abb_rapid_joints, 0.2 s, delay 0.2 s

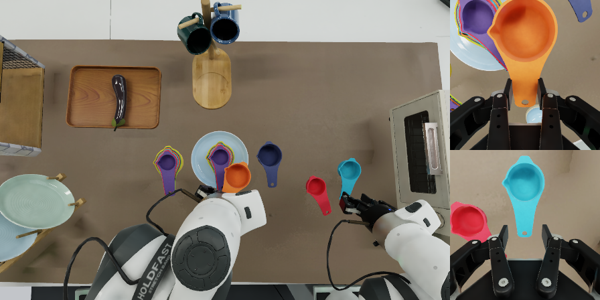R joints 1 -26 -1 -170 -17 165 25, 398 -391 63, 35 -4 -94, -12 -99 0, 54. L joints 45 -24 -91 -121 -29 128 3, 404 -7 136, 11 -8 -99, -51 -86 2, 34. Camera 461 -5 753, 11 0 -99, 0 -100 0
T_ROB_R: MoveAbsJ [1.5,-25.8,-0.7,-170.3,-16.7,164.6,24.8], vmax, fine, tool0;
T_ROB_R: g_MoveTo 54.3;
T_ROB_L: MoveAbsJ [45.2,-23.8,-90.9,-120.9,-28.6,128.0,3.3], vmax, fine, tool0;
T_ROB_L: g_MoveTo 34.1;

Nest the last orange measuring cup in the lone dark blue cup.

T_ROB_R: g_MoveTo 54.0;
T_ROB_L: MoveAbsJ [64.9,-34.0,-108.2,-103.2,-31.4,120.6,-16.7], vmax, fine, tool0;
T_ROB_L: g_MoveTo 0.3;
